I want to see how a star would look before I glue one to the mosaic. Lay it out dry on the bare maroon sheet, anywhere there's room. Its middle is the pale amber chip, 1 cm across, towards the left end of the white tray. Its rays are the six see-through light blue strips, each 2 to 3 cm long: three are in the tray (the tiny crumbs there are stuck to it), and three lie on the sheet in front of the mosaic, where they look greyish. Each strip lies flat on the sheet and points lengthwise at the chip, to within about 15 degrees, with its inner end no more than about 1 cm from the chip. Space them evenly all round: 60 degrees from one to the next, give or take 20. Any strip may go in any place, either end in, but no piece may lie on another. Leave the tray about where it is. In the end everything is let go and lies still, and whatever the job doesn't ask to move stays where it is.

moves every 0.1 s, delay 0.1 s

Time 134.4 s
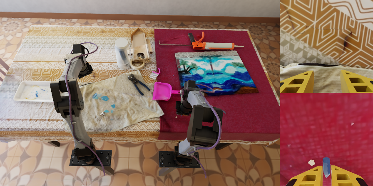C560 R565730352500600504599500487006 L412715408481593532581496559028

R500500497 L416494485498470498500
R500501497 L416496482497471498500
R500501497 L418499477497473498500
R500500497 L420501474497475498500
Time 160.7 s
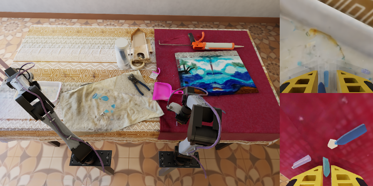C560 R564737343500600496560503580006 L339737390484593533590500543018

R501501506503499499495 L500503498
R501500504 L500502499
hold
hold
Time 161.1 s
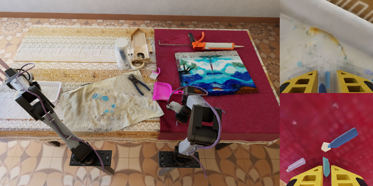C560 R564737345500600499560501580006 L339738390484593533590500543018

hold
hold
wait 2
R500500499500500500514 L500500500500500500482
R500500499500500500508 L500500500500500500482
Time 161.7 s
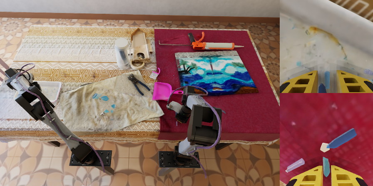C560 R564737345500600499560501580008 L339738390484593532590500543005

R500500499500500500505
hold
hold
hold
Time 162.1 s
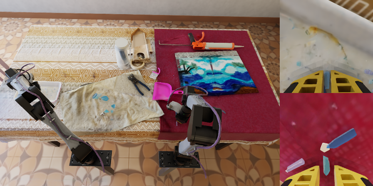C560 R564737345500600499560501580014 L339738390484593532590500543004

hold
R501492502504500499500
R501484506508500498500
R501474508513500497500
R501468507516500497500
R501468503516500497500
R501472498513500498500
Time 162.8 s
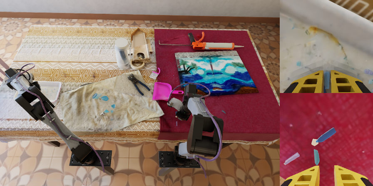C560 R565726349503598520559482579014 L339738390484593532590500543004

R497486488501492494500
R493499480489484489500
R491508474480475482538
R494508474477470476538
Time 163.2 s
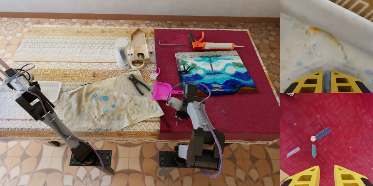C560 R561724346510598517541481589041 L339738390484593532590500543004

R499506477480470474520
R502502481483472473500
R504506482489481479500
R504513481492489485500
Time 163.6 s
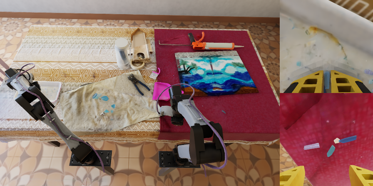C560 R557726342525596510512487598051 L339738390484593532590500543004

R506516483494496490500
R507517486495499493500
R506511495498500495500
R505508498499501496500
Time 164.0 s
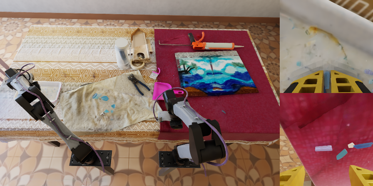C560 R557730338531595507506491599051 L339738390484593532590500543004

R505505498499501497500
R505505497498501497500
R505505496498501497500
R505505496498501497500
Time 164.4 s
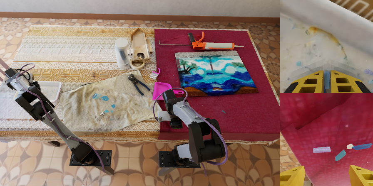C560 R558730338531595507506490599051 L339738390484593532590500543004

R504504496
R503502497
R501501498
R501500499
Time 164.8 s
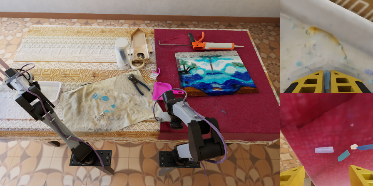C560 R559731338533594506506492599051 L339738390484593532590500543004

hold
hold
hold
R498503500499500500490
R496506500497499500490
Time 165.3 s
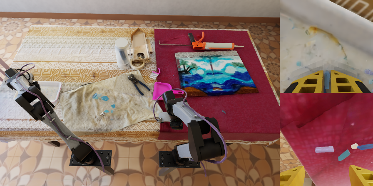C560 R559731337533594506506492599047 L339738390484593532590500543004

R496510501496499500494
R495511502496499500500
R496510504497499500500
R496509504498499500500
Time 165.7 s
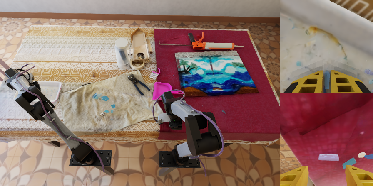C560 R558735336535594500506498600042 L339738390484593532590500543004

R496507505
R496505505500499500500
R497503504
R498501503
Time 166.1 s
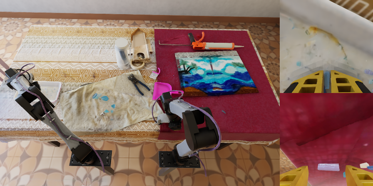C560 R558738337535594498505500600042 L339738390484593532590500543004

R498500503
R499501502
R499501502
hold
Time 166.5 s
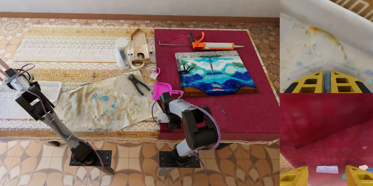C560 R558738337536593499505499600042 L339738390484593532590500543004

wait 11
R499500501500500501478
R499500501500500501478
R499501501500500501489
R498501501
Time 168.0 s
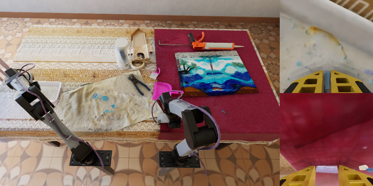C560 R558738337536593499505499600024 L339738390484593532590500543004

R498501501
R498500501
R499500501500500501506
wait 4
R499500502
hold
R498500502
R498500501
R499500501
hold
hold
R498500501
R498492504505500502500
R498484508510500503500
R498473510517500505500
R498463510522500506500
R508467504515502507500
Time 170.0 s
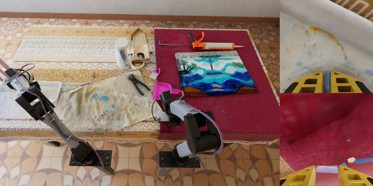C560 R556732341532594513505485599024 L339738390484593532590500543004

R518476497506504508500
R525488492499509515500
R522491491497511522500
R516489494500512529500
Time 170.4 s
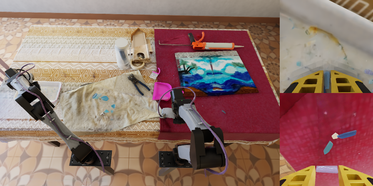C560 R565728342518597514523482596024 L339738390484593532590500543004

R509487498504512532500
R505488499507512534500
R501491499508512535500
R500492499510513535500
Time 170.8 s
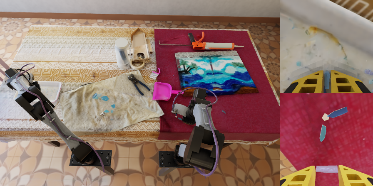C560 R571726342495598519544486589024 L339738390484593532590500543004

R499492501512514535500
R499489503516515534500
R500489505519516533500
R501489506522517532500
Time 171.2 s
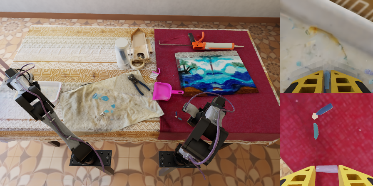C560 R576726341470589533565493576024 L339738390484593532590500543004

R502491506524518531500
R503493506525518528500
R505493507526518526500
R507492509526517521500
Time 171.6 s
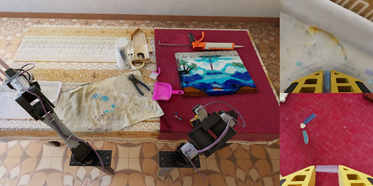C560 R581727342458568560582501557024 L339738390484593532590500543004

R509492509526516518500
R513498508520510512500
R517504507514506507500
R513505505510502503500
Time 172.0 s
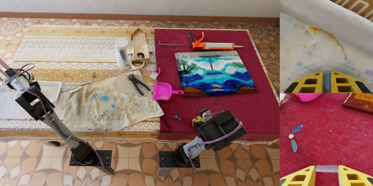C560 R584731343457554572588506548024 L339738390484593532590500543004

R512501506508501500500
R509500505507501499500
R505503504506501500500
R504504503505502500500
